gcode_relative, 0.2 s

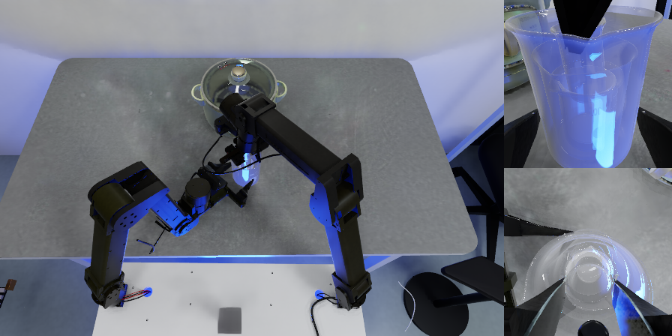R 358 -34 115, 13 8 -99, 60 -80 1, 38. L 340 -18 47, 71 -67 -22, -69 -72 -1, 84. Camera -90 -47 859, 48 -1 -87, 1 -100 1

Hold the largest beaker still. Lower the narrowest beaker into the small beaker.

T1 G91 G1 X1.3 Y0.4 Z-7.8 A-0.8 B1.2 C-0.4 S27.0
T2 G91 G1 X0.0 Y0.0 Z0.0 A0.0 B0.0 C0.0 S76.6
